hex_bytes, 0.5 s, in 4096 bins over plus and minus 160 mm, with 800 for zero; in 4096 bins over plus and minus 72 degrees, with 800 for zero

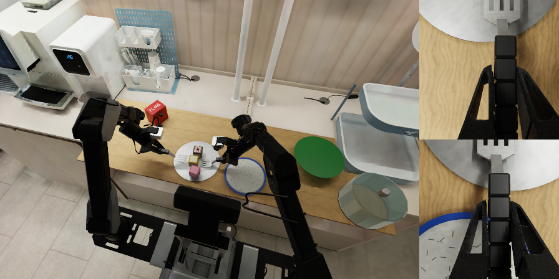R 58 806 468, -49 87 5, 13 2 99, 16. L -206 786 500, 59 80 -9, -15 0 -99, 16. Camera 904, 0 82 58, 100 0 0

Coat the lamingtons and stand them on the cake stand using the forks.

82B7F58228017FE7ECFFF8EB8038577FD800804FFF
